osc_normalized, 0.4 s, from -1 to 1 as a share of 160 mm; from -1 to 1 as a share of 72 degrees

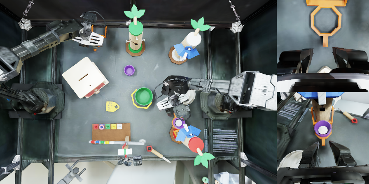R -68 -217 62, -71 -27 -65, -35 94 -1, 35. L 287 216 56, 5 1 -100, -20 -98 -1, 36. Camera 2 -3 852, 6 -3 -100, 0 -100 3

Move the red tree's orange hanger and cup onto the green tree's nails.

[0.006, 0.018, 0.007, 0.006, 0.000, -0.004, 1.00, 0.000, 0.000, 0.000, 0.000, 0.000, 0.000, -0.02]
